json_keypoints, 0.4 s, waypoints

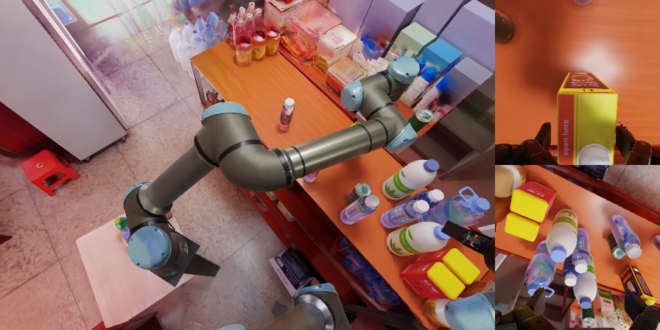R 372 -364 1227, 48 -1 -87, -1 100 -2, 88. L 739 -113 974, 9 -4 -100, 41 91 0, 73. Camera 63 12 1793, 36 20 -91, 49 -87 0
{"right": {"points": [314.0, -362.3, 1331.7, 372.4, -417.8, 1227.8, 371.8, -310.4, 1225.6]}, "left": {"points": [728.0, -108.3, 1093.7, 757.6, -70.2, 974.3, 719.7, -155.3, 974.1]}}

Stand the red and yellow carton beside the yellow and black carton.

{"left": {"points": [706.9, -74.3, 1179.2, 737.9, -34.3, 1059.1, 698.5, -128.1, 1060.8]}}
